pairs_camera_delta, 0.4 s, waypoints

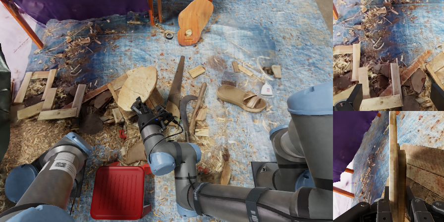R -111 -42 653, -32 -67 67, 57 43 70, 22. L -519 -182 434, 4 -14 99, 100 0 -4, 87. Camera 814, -1 -32 -95

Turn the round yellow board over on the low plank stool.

R: position x=-8 y=+12 z=+28 rotation rx=-9.1 ry=-20.1 rz=+20.1 grip=-22 | L: grip=+1
